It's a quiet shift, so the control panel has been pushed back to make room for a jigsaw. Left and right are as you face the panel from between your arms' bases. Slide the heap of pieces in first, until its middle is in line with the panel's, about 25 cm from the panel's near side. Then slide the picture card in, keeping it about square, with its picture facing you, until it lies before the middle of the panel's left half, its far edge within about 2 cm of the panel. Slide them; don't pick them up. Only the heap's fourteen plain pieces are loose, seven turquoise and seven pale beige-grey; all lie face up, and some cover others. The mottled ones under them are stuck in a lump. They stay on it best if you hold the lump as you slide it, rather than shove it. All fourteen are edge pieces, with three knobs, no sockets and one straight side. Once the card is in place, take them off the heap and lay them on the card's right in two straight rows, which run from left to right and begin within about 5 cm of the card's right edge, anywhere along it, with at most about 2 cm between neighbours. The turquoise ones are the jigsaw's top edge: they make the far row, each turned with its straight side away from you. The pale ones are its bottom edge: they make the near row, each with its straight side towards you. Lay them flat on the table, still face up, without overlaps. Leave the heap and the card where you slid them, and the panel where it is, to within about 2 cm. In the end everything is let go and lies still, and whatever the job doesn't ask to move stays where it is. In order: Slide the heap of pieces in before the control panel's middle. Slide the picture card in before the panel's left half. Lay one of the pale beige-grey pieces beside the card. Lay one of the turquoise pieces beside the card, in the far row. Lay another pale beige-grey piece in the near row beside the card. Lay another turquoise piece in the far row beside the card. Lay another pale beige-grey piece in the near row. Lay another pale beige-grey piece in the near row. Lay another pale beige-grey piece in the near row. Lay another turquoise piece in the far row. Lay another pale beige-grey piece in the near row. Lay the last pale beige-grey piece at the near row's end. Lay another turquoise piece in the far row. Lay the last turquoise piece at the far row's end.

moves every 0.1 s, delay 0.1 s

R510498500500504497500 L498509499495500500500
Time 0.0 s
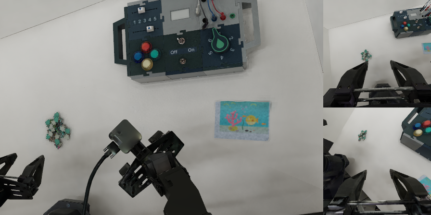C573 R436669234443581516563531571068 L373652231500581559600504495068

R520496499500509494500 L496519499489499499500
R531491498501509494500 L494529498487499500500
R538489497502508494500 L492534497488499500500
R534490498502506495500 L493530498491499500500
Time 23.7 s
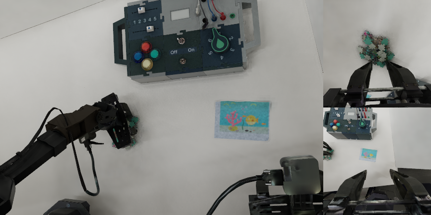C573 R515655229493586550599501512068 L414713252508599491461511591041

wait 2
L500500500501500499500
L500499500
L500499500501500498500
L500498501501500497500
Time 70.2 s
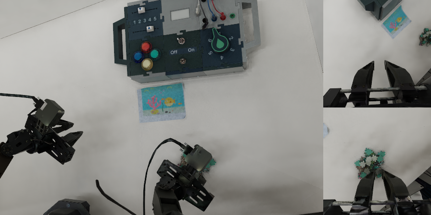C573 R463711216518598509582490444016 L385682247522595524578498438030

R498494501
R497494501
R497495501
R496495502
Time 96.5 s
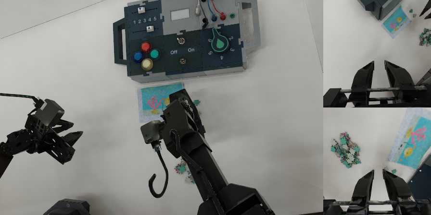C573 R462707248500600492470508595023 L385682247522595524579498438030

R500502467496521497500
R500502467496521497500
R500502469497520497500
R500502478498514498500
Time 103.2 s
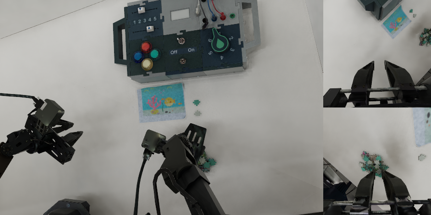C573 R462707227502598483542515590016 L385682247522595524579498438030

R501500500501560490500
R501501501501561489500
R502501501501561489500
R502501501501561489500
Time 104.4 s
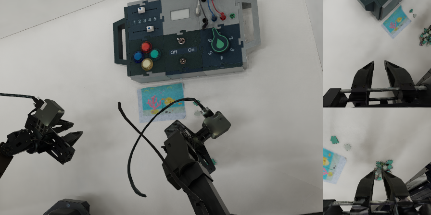C573 R463706234500599487561490422016 L385682247522595524579498438030

R513507543505522497500
R514509543504522497500
R512508540504521498500
R510508527502514498500
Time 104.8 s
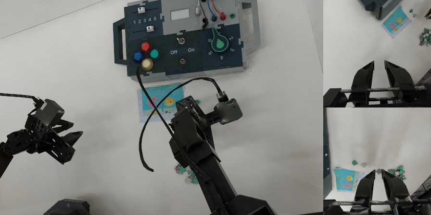C573 R467706250499600494534495406016 L385682247522595524579498438030

R508510523502513499500
R507513521502514499500
R508514520502514498500
R507510513502509499500
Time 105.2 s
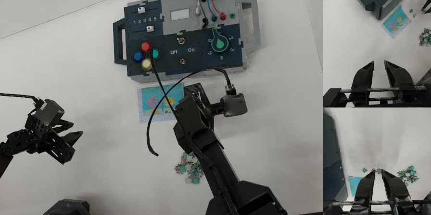C573 R469709257499600497518498402016 L385682247522595524579498438030

R505512508501506499500
R504514505501505499500
R505514503500505499500
R504510502
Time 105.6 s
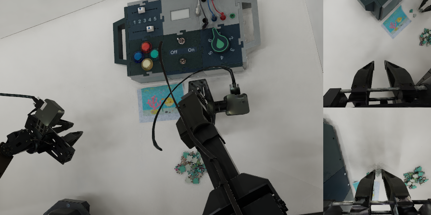C573 R469711259499600499511499401016 L385682247522595524579498438030

R504508501
R505507501
R504506501
R504506501
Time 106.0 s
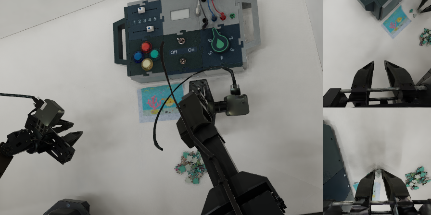C573 R469712259499600499511499401016 L385682247522595524579498438030

R504506501
R503505501
R502503501
R501502500500500500514
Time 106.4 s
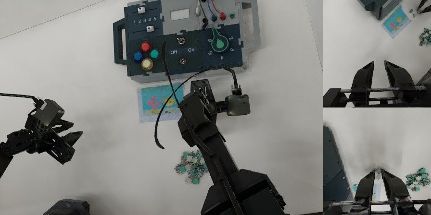C573 R470713259499600499510499401016 L385682247522595524579498438030

R501501501500500500507
hold
hold
hold
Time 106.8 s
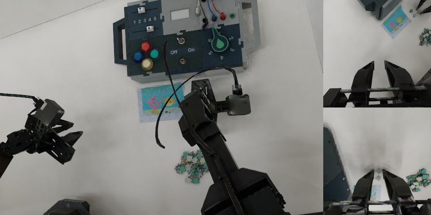C573 R470714259499600499510499400023 L385682247522595524579498438030

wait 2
R499498500
R500497500
R500493500
R500489500
R498489501
R498491503
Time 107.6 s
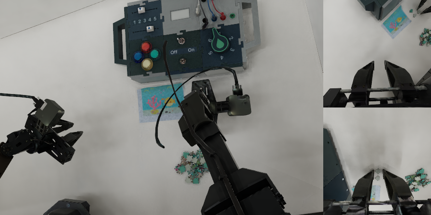C573 R470713259500600497510497401023 L385682247522595524579498438030

R499493502
R498493503
R498493503
R498493503
R499495502
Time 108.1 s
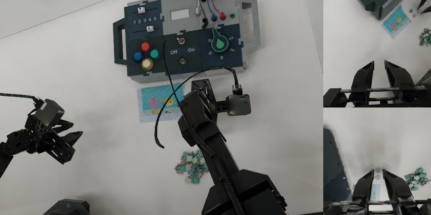C573 R470712259500600498510498401023 L385682247522595524579498438030

R499496501
hold
hold
hold
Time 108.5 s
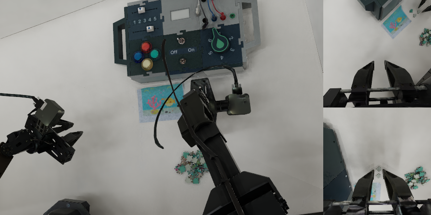C573 R470711259499600499510499400023 L385682247522595524579498438030

hold
R500493497500499500500
R500487493500498500500
R501487480501491500500
R501492467501484501500
R499497459501479501500
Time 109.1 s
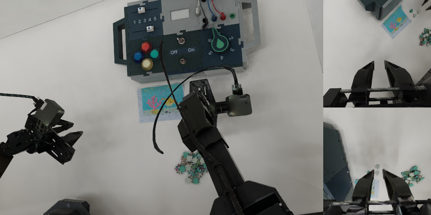C573 R471706255498600500518501402023 L385682247522595524579498438030

R499501457501479501500
R499504456501479501500
R500505456501479501500
R501505457501479500500
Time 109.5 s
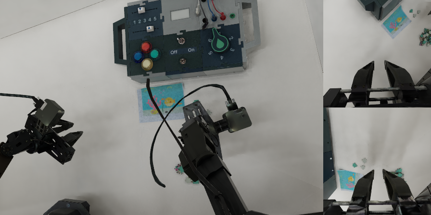C573 R470706244496600502540504408023 L385682247522595524579498438030

R501504460501481500500
R501504469500486500500
R501505474500488500500
R502506476500489499500
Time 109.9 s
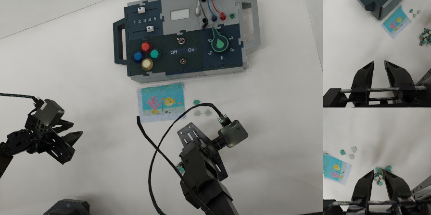C573 R469706233494600504558507419023 L385682247522595524579498438030

R502507477500490499500
R502506480500491499500
R503506482500492499500
R503506487499494499500
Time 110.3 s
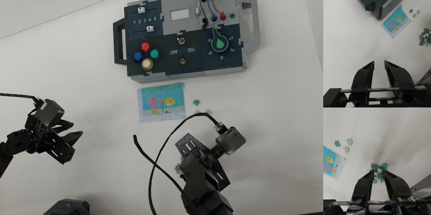C573 R469706228493600505566509425023 L385682247522595524579498438030

R503508489499494499500
R503510489499494498500
R503512487499494498500
R504513487499494498500
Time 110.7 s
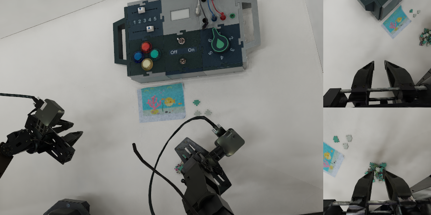C573 R468707227491599506570510429023 L385682247522595524579498438030

R505512488498495498500
R505510489498497498500
R505509490498498497500
R505509491498499497500
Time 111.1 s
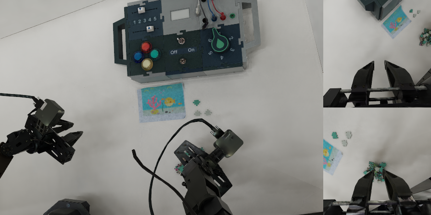C573 R468707226491599506572511431023 L385682247522595524579498438030

R505509491498499497500
R505509491497499497500
R503506494
R502504496
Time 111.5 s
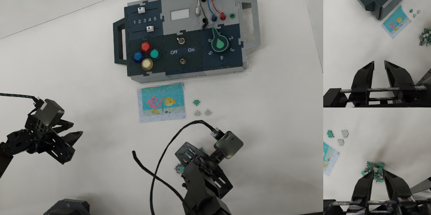C573 R469709224493600505572508431023 L385682247522595524579498438030

R502502497
hold
hold
hold
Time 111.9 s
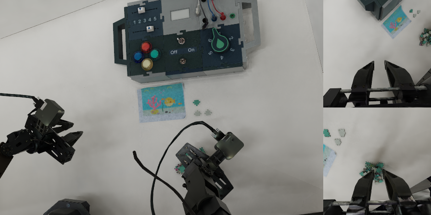C573 R470710224493600504573507432023 L385682247522595524579498438030

hold
R501501500
R503503499501501501500
R502503499
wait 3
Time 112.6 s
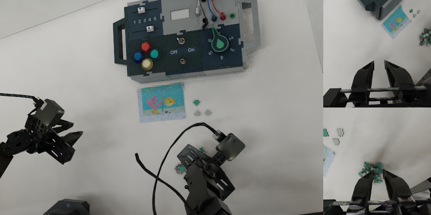C573 R470710223493600504573508432023 L385682247522595524579498438030

hold
hold
hold
hold
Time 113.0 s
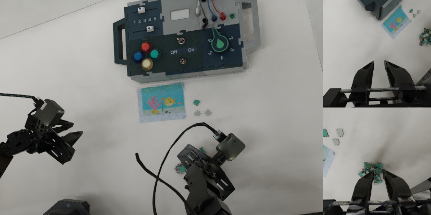C573 R470710223493600505572508432023 L385682247522595524579498438030

R501501500
R500502500
R500503500
R500503501
R500502501
R500501501
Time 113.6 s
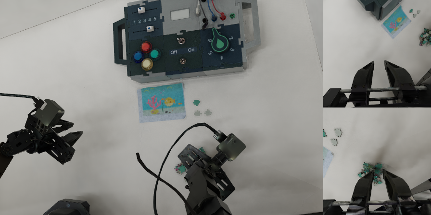C573 R470711223493600504572508431023 L385682247522595524579498438030

R499501502
hold
hold
hold
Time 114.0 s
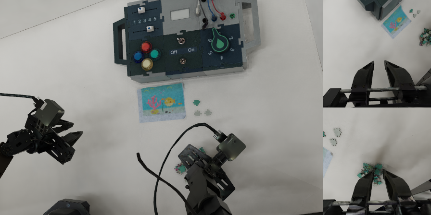C573 R470712223493600504572508431023 L385682247522595524579498438030

R499499502
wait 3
R500500500500500500488
R499500500500499500488
R500500500500500500493
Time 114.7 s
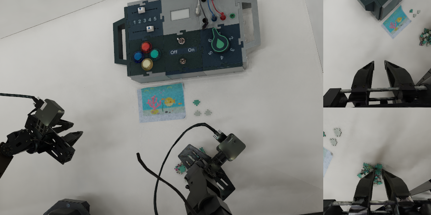C573 R470712223493600504572508432016 L385682247522595524579498438030

R500500500500500500495
R500500500500500500495
R500500500500500500495
R500499500500500500505
R500498500
R500495500
R500493500
R499493501
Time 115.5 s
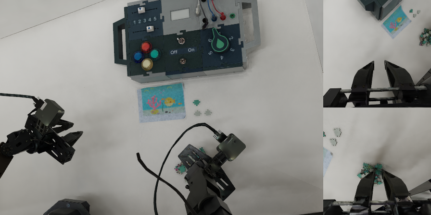C573 R470711223493600504572508432016 L385682247522595524579498438030

R499495501
R498497501
R498497501
R499497501
R499497501
R499498501
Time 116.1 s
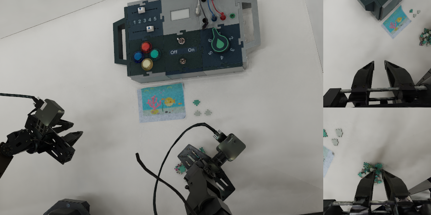C573 R470710223493600505572508432016 L385682247522595524579498438030

hold
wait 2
R501494506499503499500
R500488513499507499500
R498489527499512500500
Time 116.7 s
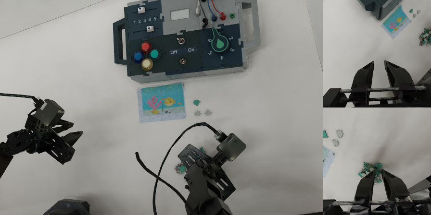C573 R471709224494600503571506430016 L385682247522595524579498438030

R496494538499516500500
R497498532499514500500
R498501533499514499500
R496502536498515499500
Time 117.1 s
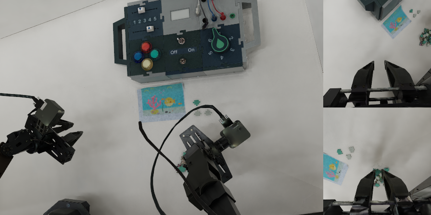C573 R471707235495600503558505418016 L385682247522595524579498438030

R497503532499513500500
R498503535499514500500
R497503538498515499500
R497503533499513499500
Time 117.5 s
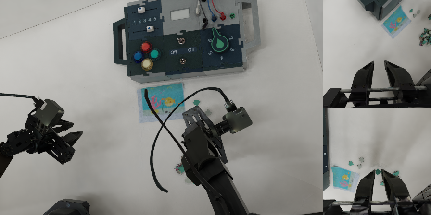C573 R471707245496600502545503411016 L385682247522595524579498438030

R498503535499514499500
R497503538499515499500
R497502533499512499500
R498505529499513499500
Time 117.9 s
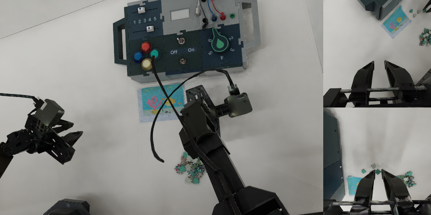C573 R471708258498600500527500404016 L385682247522595524579498438030

R497506526500513499500
R497508524500513499500
R498505516500508499500
R497506511500505500500
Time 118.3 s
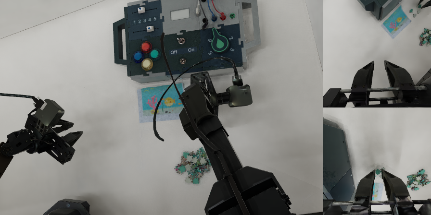C573 R471711264499600499512499401016 L385682247522595524579498438030

R497509508500505500500
R497508506501505500500
R497504506501503500500
R497502505
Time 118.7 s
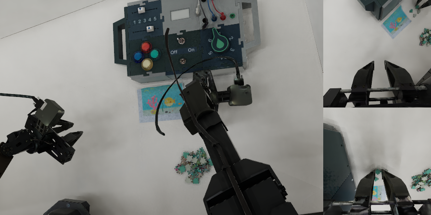C573 R471713265499600498508498400016 L385682247522595524579498438030

R498501505
R497500504
R498499505
R497500505
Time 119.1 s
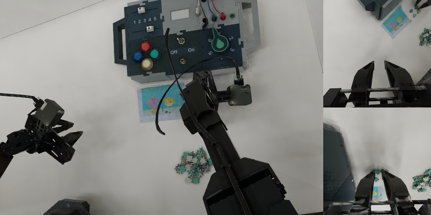C573 R471714265500600498508498400016 L385682247522595524579498438030

R498501503
R499501502
R499500501500500500514
R500501500500500500507
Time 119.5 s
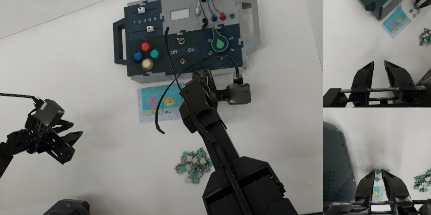C573 R470714266499600499508499400020 L385682247522595524579498438030

hold
hold
hold
hold
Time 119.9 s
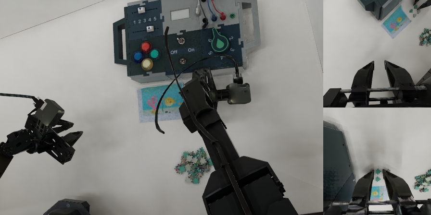C573 R470714266499600499508499400023 L385682247522595524579498438030

hold
R500499500
R500498499
R500494499
R499489500
R499489501
R499490502
R498492503
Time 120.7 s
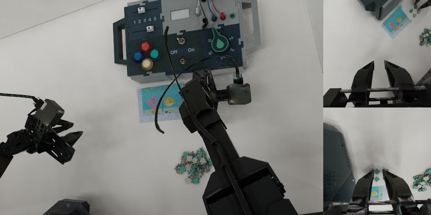C573 R471713266500600497508497400023 L385682247522595524579498438030

R498492503
R498492503
R498492503
R498494502
R499496501
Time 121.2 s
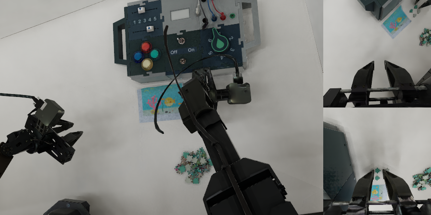C573 R470712266500600498508498400023 L385682247522595524579498438030

R499498501
hold
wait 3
R500491500
R500483499
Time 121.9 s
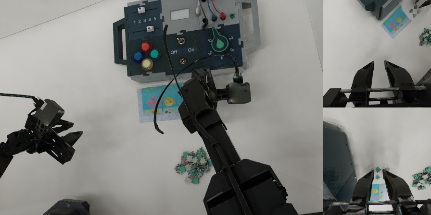C573 R470711266500600499507499400023 L385682247522595524579498438030

R500485499500477501511
R499493500500453501511
R499500499500440501506
R501501499500438501500
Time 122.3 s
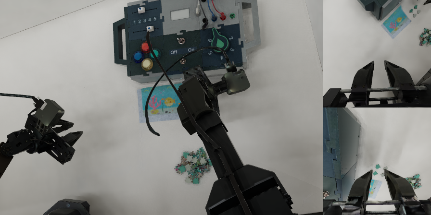C573 R470707266499600499553499415033 L385682247522595524579498438030

R500501500500438501500
R500501500500439501500
R500500501500438501500
R500501501500438501500
